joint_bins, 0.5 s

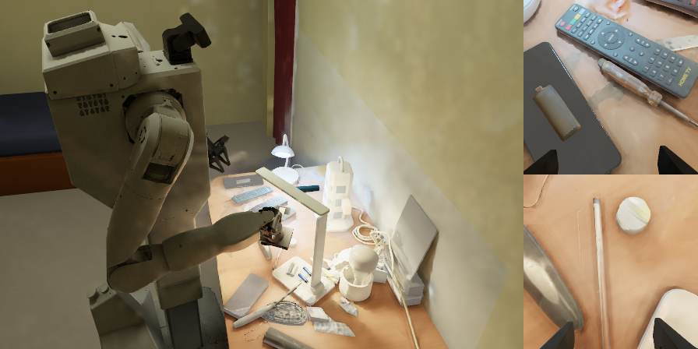R joints 27 0 -5 128 59 -38 79, 340 -175 83, 34 36 -87, 73 -68 1, 46. L joints -6 95 -53 -127 54 -2 -6, 304 308 110, 50 -49 -72, -71 -71 -1, 57. Camera -140 -1201 1141, 31 77 -56, 93 -37 0

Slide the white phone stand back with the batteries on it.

153 129 96 145 84 145 116 142 128 128 128 128 128 128 128 164
